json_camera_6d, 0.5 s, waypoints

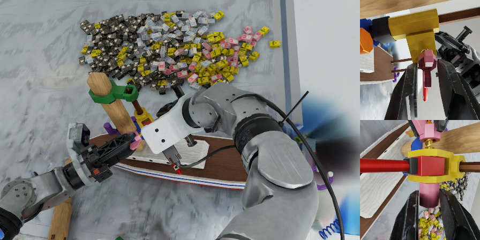R -30 1 689, -51 13 85, -50 -85 -17, 19. L -87 39 681, 85 -51 14, -11 -43 -90, 17. Camera 717, -21 -55 -81
{"right": {"position": [-0.030, 0.001, 0.689], "rotation": [-0.703, 0.512, -0.494, -0.500, -0.849, -0.169], "gripper": 0.019}, "left": {"position": [-0.087, 0.039, 0.681], "rotation": [-0.514, -0.748, 0.420, -0.112, -0.427, -0.897], "gripper": 0.017}}

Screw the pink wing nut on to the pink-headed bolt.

{"right": {"position": [-0.030, 0.001, 0.689], "rotation": [-0.703, 0.512, -0.494, -0.500, -0.849, -0.169], "gripper": 0.000}, "left": {"position": [-0.085, 0.039, 0.681], "rotation": [-0.472, -0.844, -0.255, 0.245, 0.152, -0.958], "gripper": 0.000}}
